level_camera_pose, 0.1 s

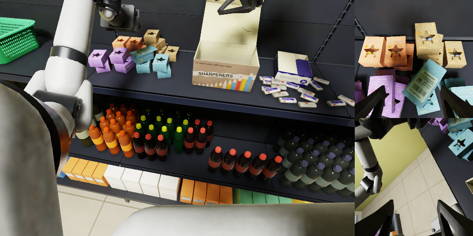R 106 118 498, -86 51 -5, 38 70 60, 52. L -164 224 641, 14 62 77, 98 0 -18, 65. Base. Camera 386, 0 73 69, 100 0 0
R527529375414551495538570560052 L459556410514562577598500482065 B500500500

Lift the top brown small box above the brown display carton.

L459556410514562577598500482064 B508494502
